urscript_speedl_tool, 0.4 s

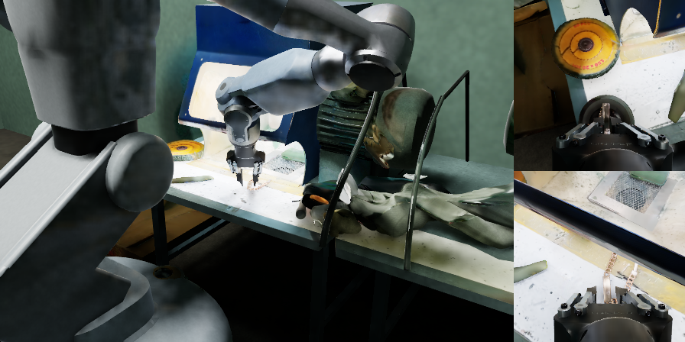R -23 504 1158, 4 87 50, 100 0 -9, 29. L -326 446 1277, 29 93 24, 63 0 -77, 10. Camera 516, 0 38 93, 100 0 0

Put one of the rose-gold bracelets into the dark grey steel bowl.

speedl(in_tool([0.000, 0.002, 0.001, 0.00, 0.00, 0.00]), a=5) # right
rq_move(185) # right
speedl(in_tool([-0.012, 0.000, 0.030, 0.00, 0.00, 0.00]), a=5) # left
rq_move(255) # left
